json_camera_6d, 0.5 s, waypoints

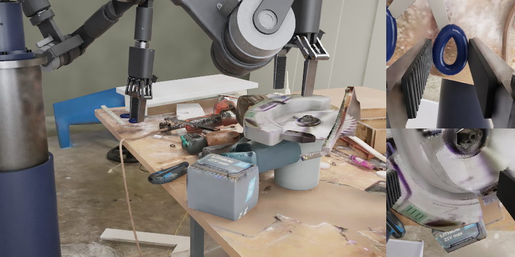R 186 -69 843, -3 97 25, 46 24 -86, 74. L -160 -37 1276, -10 98 19, 63 21 -75, 29. Camera 348, 0 -96 -26
{"right": {"position": [0.186, -0.069, 0.843], "rotation": [0.889, -0.086, 0.449, 0.456, 0.238, -0.858], "gripper": 0.074}, "left": {"position": [-0.160, -0.037, 1.276], "rotation": [0.772, -0.047, 0.634, 0.628, 0.211, -0.749], "gripper": 0.029}}

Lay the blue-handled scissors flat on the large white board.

{"right": {"position": [0.189, -0.069, 0.842], "rotation": [0.889, -0.088, 0.449, 0.456, 0.238, -0.857], "gripper": 0.074}, "left": {"position": [-0.155, -0.118, 1.303], "rotation": [0.858, -0.022, 0.513, 0.504, 0.223, -0.834], "gripper": 0.000}}
